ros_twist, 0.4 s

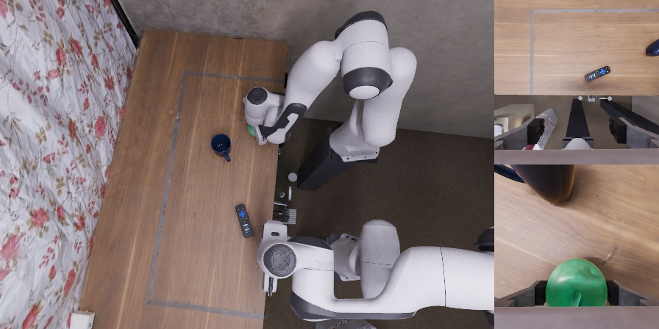R 412 -262 64, 0 0 -100, 39 -92 0, 65. L 330 256 311, 1 0 -100, 0 -100 0, 78. Camera 402 221 1252, 2 -25 -97, -100 -9 0

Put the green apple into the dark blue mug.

right_twist: {linear: {x: 0.008, y: 0.007, z: 0.161}, angular: {x: 0.03, y: -0.05, z: 0.15}}
right_gripper: {position: 0.061}
left_twist: {linear: {x: 0.000, y: 0.000, z: 0.000}, angular: {x: 0.00, y: 0.00, z: 0.00}}
left_gripper: {position: 0.078}
